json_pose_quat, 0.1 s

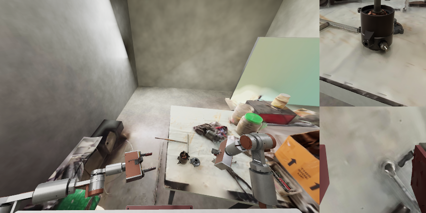R 405 -355 120, 26 6 -96, 82 -54 19, 40. L 390 46 125, 29 -94 -17, -96 -29 0, 84. Base. Camera 58 -2 801, 80 0 -61, -1 -100 0
{"right": {"position": [0.405, -0.355, 0.120], "rotation": [0.039, 0.869, 0.477, 0.130], "gripper": 0.040}, "left": {"position": [0.390, 0.046, 0.125], "rotation": [0.383, 0.613, -0.456, 0.519], "gripper": 0.084}, "base": [0.000, 0.000, 0.000]}

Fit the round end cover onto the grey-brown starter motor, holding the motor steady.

{"right": {"position": [0.417, -0.320, 0.121], "rotation": [-0.039, 0.819, 0.553, 0.149]}, "left": {"position": [0.394, -0.004, 0.116], "rotation": [0.382, 0.617, -0.455, 0.515]}, "base": [0.000, 0.000, -0.004]}
